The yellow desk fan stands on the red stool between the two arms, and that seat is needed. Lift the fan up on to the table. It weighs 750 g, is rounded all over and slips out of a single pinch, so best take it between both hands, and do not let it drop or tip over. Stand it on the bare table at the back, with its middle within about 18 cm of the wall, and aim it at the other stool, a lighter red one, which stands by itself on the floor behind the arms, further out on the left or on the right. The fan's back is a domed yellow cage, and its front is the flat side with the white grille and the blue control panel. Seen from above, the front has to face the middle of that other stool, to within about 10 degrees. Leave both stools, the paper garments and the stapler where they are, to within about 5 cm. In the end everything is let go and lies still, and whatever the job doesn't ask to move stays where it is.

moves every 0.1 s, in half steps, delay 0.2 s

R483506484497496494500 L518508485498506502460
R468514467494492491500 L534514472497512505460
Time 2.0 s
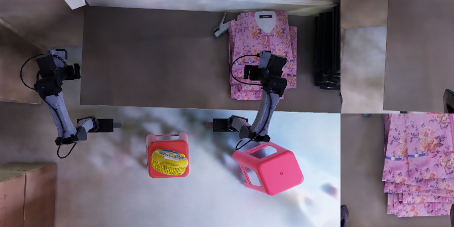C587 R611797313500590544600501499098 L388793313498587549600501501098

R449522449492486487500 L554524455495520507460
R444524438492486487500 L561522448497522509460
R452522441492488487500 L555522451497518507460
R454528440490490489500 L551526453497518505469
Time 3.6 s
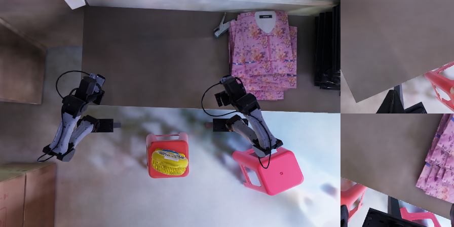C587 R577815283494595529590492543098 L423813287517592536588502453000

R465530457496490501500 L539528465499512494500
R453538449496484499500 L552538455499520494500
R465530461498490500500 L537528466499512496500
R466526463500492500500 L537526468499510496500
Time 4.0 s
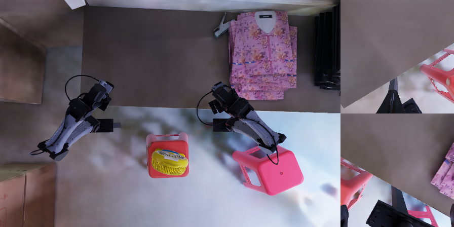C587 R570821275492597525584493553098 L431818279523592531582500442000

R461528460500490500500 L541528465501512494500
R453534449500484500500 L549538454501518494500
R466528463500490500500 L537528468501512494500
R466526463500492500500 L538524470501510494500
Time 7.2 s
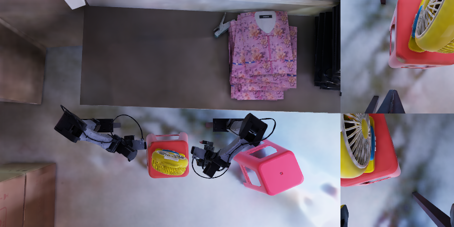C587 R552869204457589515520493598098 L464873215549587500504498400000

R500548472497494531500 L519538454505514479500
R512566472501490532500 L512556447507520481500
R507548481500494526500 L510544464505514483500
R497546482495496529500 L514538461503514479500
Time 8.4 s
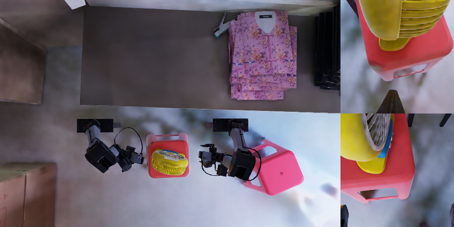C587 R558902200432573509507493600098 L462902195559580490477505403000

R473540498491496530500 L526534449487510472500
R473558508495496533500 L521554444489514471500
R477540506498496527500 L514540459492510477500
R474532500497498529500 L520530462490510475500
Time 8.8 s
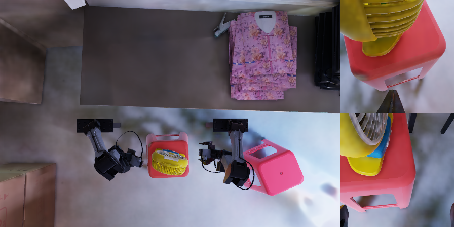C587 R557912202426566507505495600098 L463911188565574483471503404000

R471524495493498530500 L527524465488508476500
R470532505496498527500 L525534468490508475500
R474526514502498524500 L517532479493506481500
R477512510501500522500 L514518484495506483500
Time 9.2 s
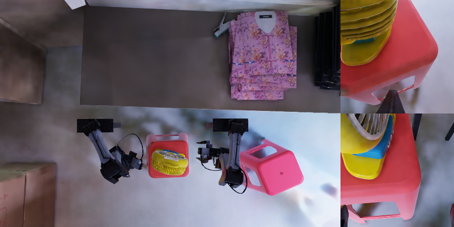C587 R555920202420560504503498600098 L465919183570567475466501406000

R478506501499500520500 L514510486496504485500
R481504507501502518500 L513510490496504485500
R482506513503502518500 L510514496498502488500
R482506517504502515500 L506516501500502488500
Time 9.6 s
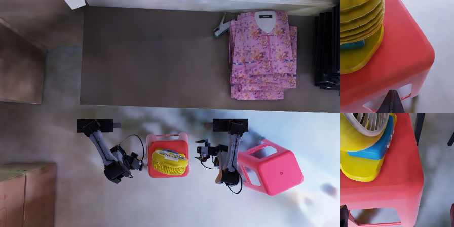C587 R552924201416555501502501600098 L467922179573562470463499407000

R484506517506502515500 L508512501500502490500
R484506517506504515500 L508514501500502490500
R486506514504504515500 L507514503500500490500
R488500516506504513500 L503510506501500492500
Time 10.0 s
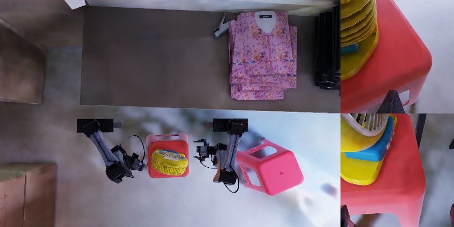C587 R551927202414552501502502600098 L468924178575558468462498408000

R493496519508504511500 L502506510503500493500
R495492519508504509500 L503500508
R495492517508502509500 L502502510
R495494519507502507500 L500504510
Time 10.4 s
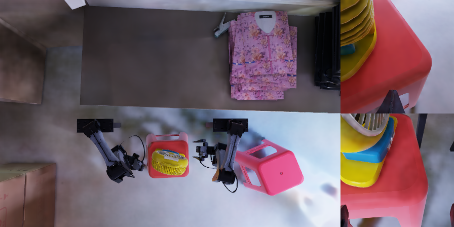C587 R550928202413550501503502600098 L469925177576556467461498408000

R495494519507502507500 L500504510
R497496519507504505500 L500504510
R498496512505502503500 L501502508
R499498508
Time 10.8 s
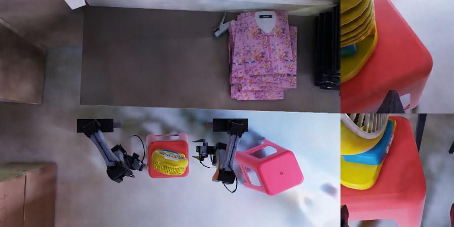C587 R549927203412548502503501600098 L469926178576556467461500408000

R501500506
R501500506
R501500504
hold
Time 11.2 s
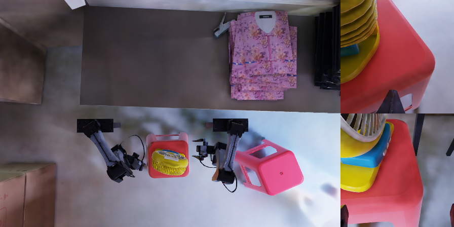C587 R549927203412547503504500600098 L469926178577555468461500408000

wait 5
R499496504498504500500 L507496495501498496500
R495492509496506501500 L517490489503496491500
R488486514492512503500 L529484481504492485500
R482480515488516504500 L539480478507490479500
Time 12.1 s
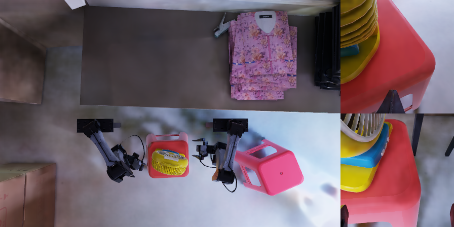C587 R549926205412547504504499600098 L469925178578554469462501408000

R475476510483518507500 L545480475510488476500
R470472505481520507500 L545480479512486476500
R463470498477520510500 L546486485517484477500
R460470492478518512500 L545490489519482477500
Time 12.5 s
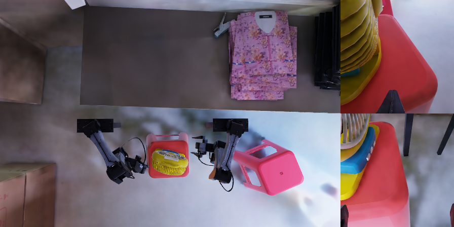C587 R547925210412547511513500599098 L477922173586544473467505406000

R458470491478518512500 L543494493519482479500
R458472489480516511500 L542496495521482480500
R455472483480514511500 L541496502521480480500
R452472477480514511500 L541496506523480480500
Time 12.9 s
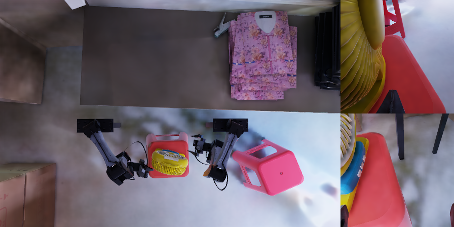C587 R542923213412545517523508597098 L485919169593534482477513404000

R456476466481510509500 L533498517522482484500
R459478456481506509500 L524500524522484488500
R471484444487498506500 L512500539519488495500
R485488442492490503500 L506500548516490501500
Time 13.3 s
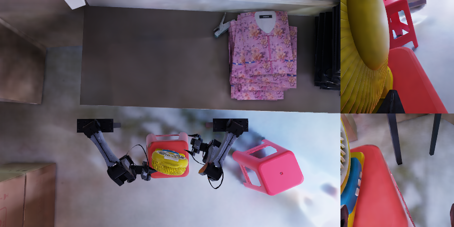C587 R537920213412543521530515594098 L489918169596525492486523404000

R492490438496486503500 L501498555515490506500
R498488434496484503500 L499494555513490508500
R497488430496484503500 L505484544509492509500
R495486432496486503500 L512476539509492507500
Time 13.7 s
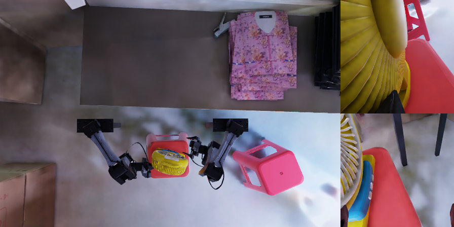C587 R536920208411542518526516595098 L488921177596529498488532406000

R493486446496490503500 L517472520505494503500
R494486450499492504500 L518474511503498504500
R494486448499492504500 L516474510505500505500
R492484449497492505500 L515474508
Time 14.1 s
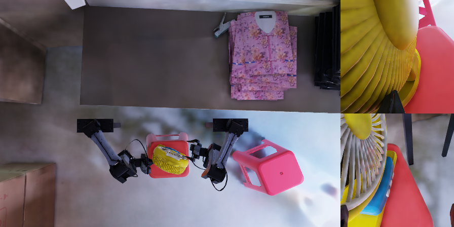C587 R536920204410542514522514597098 L487921183594533501489537408000

R492482449497492505500 L517474505503500504500
R490482449495494505500 L517476505505502503500
R490482447495494505500 L517478505505502503500
R489482443495494505500 L519476507505502503500
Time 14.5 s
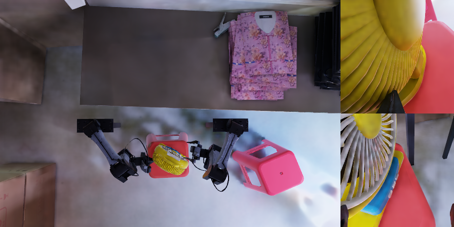C587 R537920201410541513519511598098 L487920186593536502486540409000

R489480443495494507500 L519476507507502503500
R490480451495496507500 L518476501
R489480457493496505500 L519476495
R490482463493498505500 L518476489
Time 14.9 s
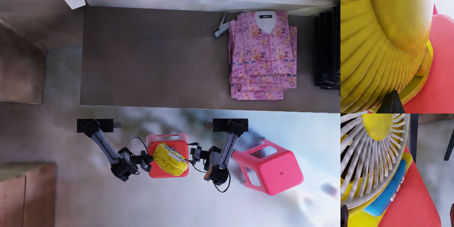C587 R537920198409540512517509598098 L487920189592539503484544412000

R490482465490498504500 L517476489
R490482465490498504500 L517476489
R490482465490498504500 L517476489
R491484467490498504500 L517478489
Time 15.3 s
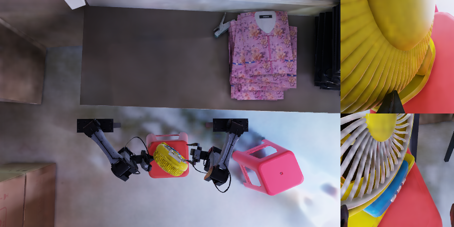C587 R537919198409540512517508598098 L487920189592539503483545412000

R494488475490498504500 L511486492
R496494488 L504496497
hold
hold
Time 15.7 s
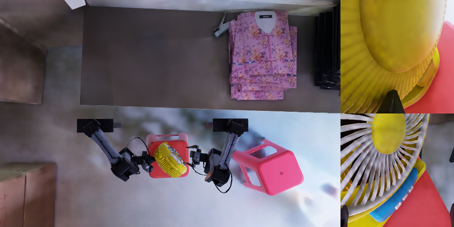C587 R535917194409539510516512598098 L489917188592538502484543411000

hold
hold
hold
hold
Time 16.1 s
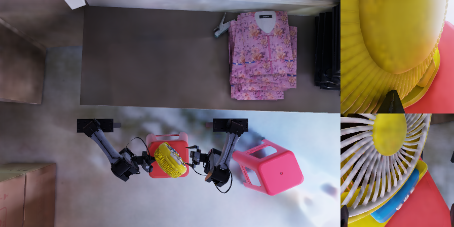C587 R535917193408539509515513598098 L489917188592538502484543411000

R503504504
R503504504
R497504496504498499500 L501502506505502503500
R496502488 L502502514509506505500
R490502477506496501500 L506502525520508509500
R485500470508494501500 L509500533526512510500
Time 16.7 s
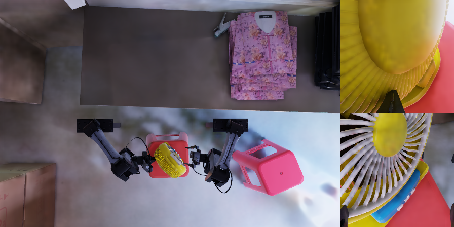C587 R535917193408539509515513598098 L489917188592539502483544412000

R483500468510496500500 L516494534530514509500
R481500469512498498500 L519494531532516509500
R481500471512500498500 L520494525532518507500
R479500473512502498500 L520494521533520507500
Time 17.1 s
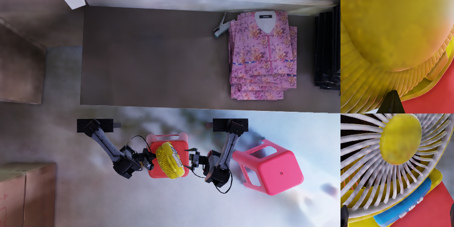C587 R533917187407537507513512598098 L491918194590544503477555420000

R478500479512504498500 L521494519535520506500
R477502483512508498500 L521492515535522505500
R480500491512508498500 L520492509531520503500
R481500497510510498500 L517492505525518502500
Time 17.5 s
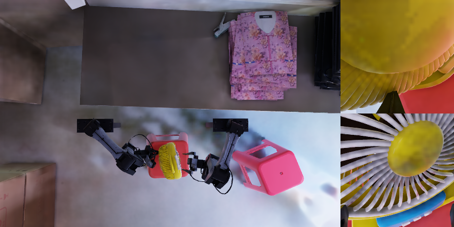C587 R530917182408537508513511599098 L494918199589546505469567432000

R489498508508508499500 L512490498514514500500
R494498513508508499500 L509490492508510499500
R506494515506506499500 L490484487504508497500
R519488517504504499500 L475478484504506497500
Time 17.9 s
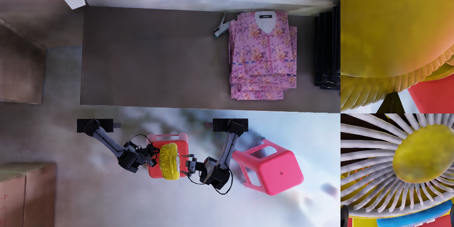C587 R528917180408538510514508599098 L496919201588547505464573442000

R530484522502498500500 L460472476506508497500
R532482523502494500500 L456468468508508497500
R531486519500492500500 L463470469508506497500
R522488511498494500500 L474476480507502495500
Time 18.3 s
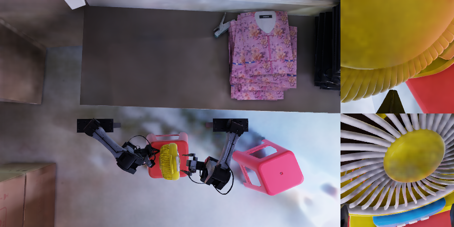C587 R531916183409539510513507599098 L490917199588548503461575447000

R514488502496494501500 L479482485508500497500
R510488500496492499500 L480488491508500499500
R510490500496492499500 L480490489508500501500
R511494502498490498500 L484488488506500499500
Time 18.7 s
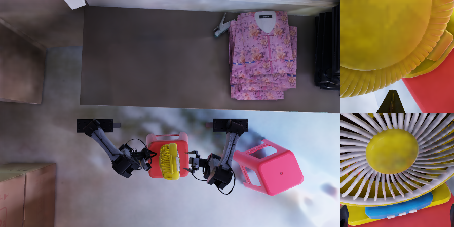C587 R534915185408539507511508599098 L487914195589546503461578450000

R508496499498490498500 L484490488506500501500
R510498500497490496500 L482492491506500501500
R511502504499492496500 L483494493506500501500
R509504505501494496500 L487494496
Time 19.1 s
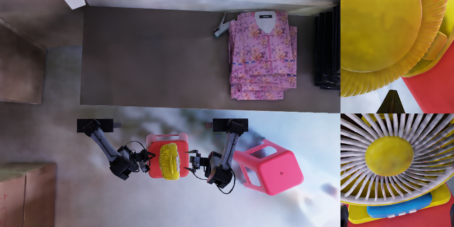C587 R535913186408539503508511599098 L485913193589546504460579454000

R506506501503496495500 L490496500
R506508501503496495500 L492496501
R507508503506496497500 L494496501
R507508503506496497500 L494496499
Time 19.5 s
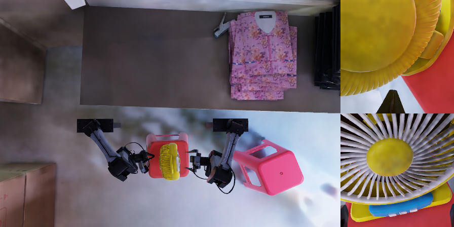C587 R535913186408539501507512599098 L485913193588546505460580456000

R505506503 L494496499
R505506505 L496496499
R505506503
R503504504
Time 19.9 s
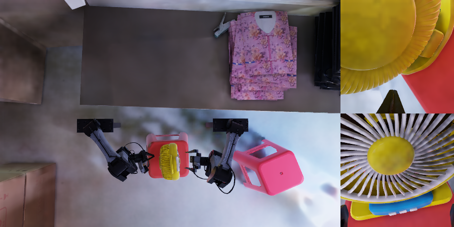C587 R535913186408540501505511599098 L484912193588546505460580456000

R502504502
R501504504
R501504504
R501504504
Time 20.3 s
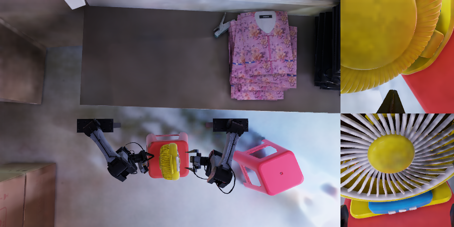C587 R536913186408540500505510599098 L484912193588546505461580455000

R501504504
hold
hold
hold
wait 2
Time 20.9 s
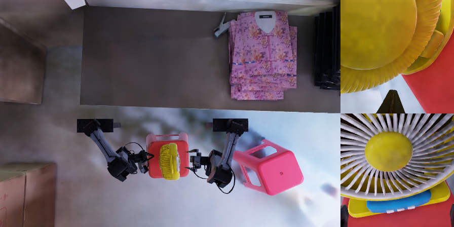C587 R536914186409540501505510599098 L484912193588546505461580455000

R499508508499498492500 L500492488502504498540
R499518516500494486500 L502484477503508493540
R501530530500486476500 L502472463506516489540
R500540540501482467500 L504462451510520484540
R505546544500478462500 L505448441511524480540
R510546537497472458500 L505440432511526478533
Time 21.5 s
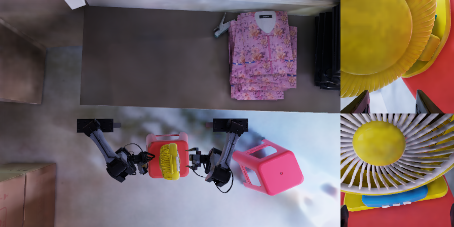C587 R536917191413549498502508600098 L483910189590544501460582460064

R515546532495468456500 L509436428510528476517
R518546534495466454500 L511436427510528476507
R518546538495462454500 L516440423510530476500
R518546540495458456500 L519444418512530476500
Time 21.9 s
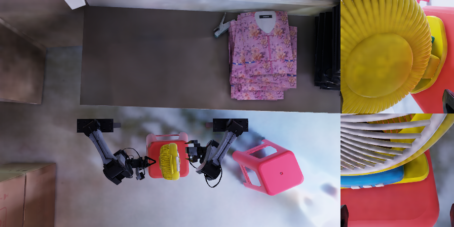C587 R537925202427568492496507600098 L483903180593536491463588470097

R518540540488454461500 L532452408514530473500
R518534534482448466500 L539462405516528473500
R516518510482454479500 L531474430511520480500
R505500493474452492500 L533502442517512481500
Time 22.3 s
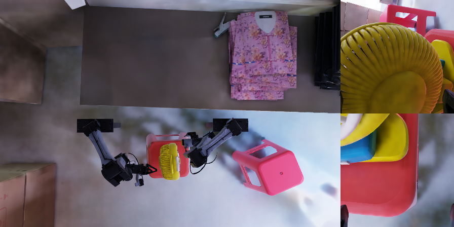C587 R538933214446582483487512598098 L487895167595526482471593479097

R499490482468450501500 L537530452523506482500
R495488483472460502500 L531538463522504484500
R479476481467464511500 L532550475526496486500
R473466468462460518500 L535558480528490483500
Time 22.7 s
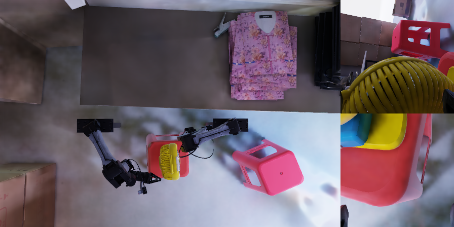C587 R537934218453582467474523594098 L494893156596516479481597484097

R463454469455460523500 L543566477529484481500
R457446474453464526500 L540572484534482482500
R462436466451462526500 L536572494538482484500
R465432461453462524500 L530566497538482486500
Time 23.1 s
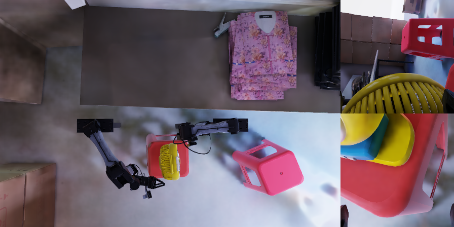C587 R532930217451570448460535585098 L502899150599506486492599491097

R474440464462468518500 L519554505531486491500
R475440468466472516500 L514548510529488493500
R477446473470476513500 L512542512526490496500
R476448477471478511500 L512542510523492494500
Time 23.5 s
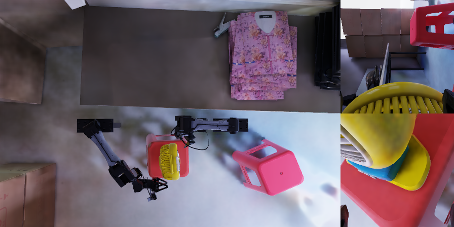C587 R528924214453555431447544572098 L506904147600500494500600502097

R477452481473480510500 L508542513522494497500
R479454485477484510500 L504542515520496499500
R482458489479486509500 L503540516518496499500
R483460493481488509500 L504536515516496497500
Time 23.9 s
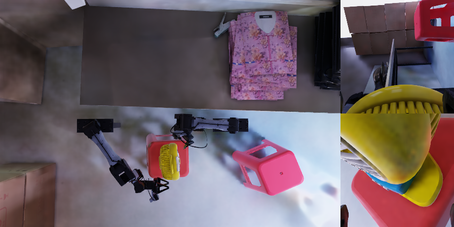C587 R525920212456546423440549563098 L508906146600497498504600508097

R479458493481488509500 L506536515516496497500
R479460495483490509500 L507536517514496500500
R483464495487492506500 L503534520512498500500
R487470496489492506500 L503532518510498500500
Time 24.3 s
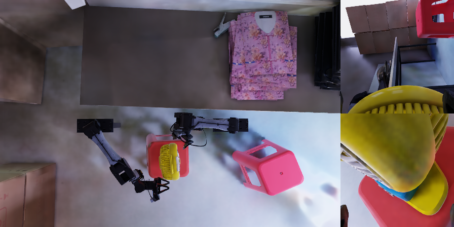C587 R524918211458540419437551558098 L509907146600495500505599512097

R487472496490494504500 L501530518508500501500
R488474498492496503500 L501530518508500501500
R486474498492496503500 L501530518507500503500
R488478498494496503500 L501526516
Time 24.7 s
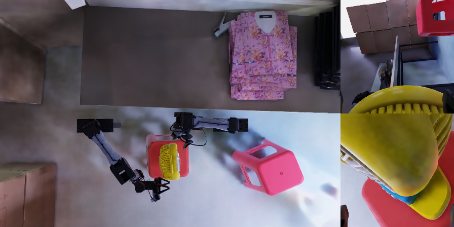C587 R524917211459538417436552556098 L509907146600494500506599515097

R494488499 L499516508
hold
L499498496
L499496494
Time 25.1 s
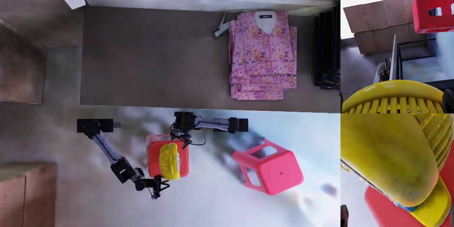C587 R522914211460535416434552554098 L509911149600496501504598517097

L499496496
L499496496
L499496496
L499496496
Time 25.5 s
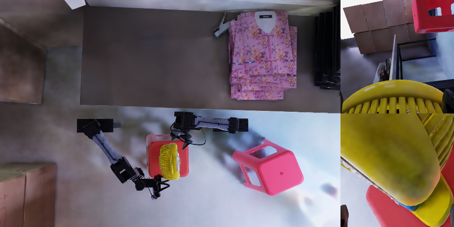C587 R523914210460536415434553553098 L509911149600496501504598517097

L500496498
L500496498
hold
R495502497498498502500 L501498504500494498500
R491502491498496502500 L502498510500486500500
R489502483496492503500 L505498517500478500500
R492504477496490501500 L502506528503472504500
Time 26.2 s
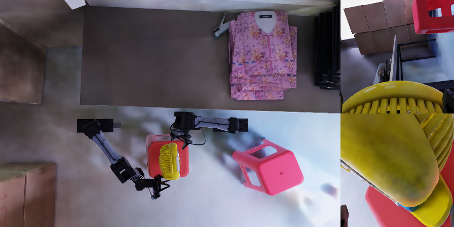C587 R521914211459535415433552553098 L509910148600495501505599516097

R493504471494486499500 L502518536505468505500
R497504466493486497500 L498524541508466509500
R499506468493486495500 L497526543508468509500
R501506469495488495500 L497526543509470509500
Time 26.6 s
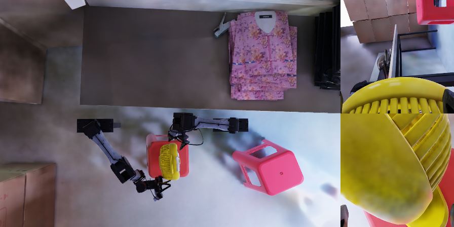C587 R517914208462532413429550550098 L511908151599494514504599513097

R500508472495490493500 L498522541507476507500
R502508471495492493500 L498520539507482507500
R504506477497494492500 L497520531507488507500
R511506482497496494500 L499520531507488507500
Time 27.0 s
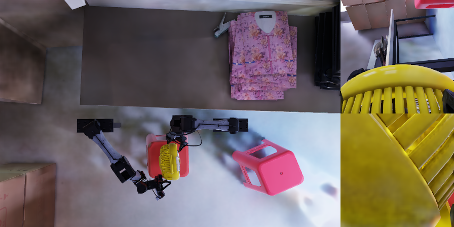C587 R515914205466531411427551545098 L511909155597495524501599514097

R514506486497496494500 L502514528505488505500
R514506488497496496500 L503512530505486505500
R514504488497494496500 L503514530505486505500
R514504488497494496500 L501514532507486505500
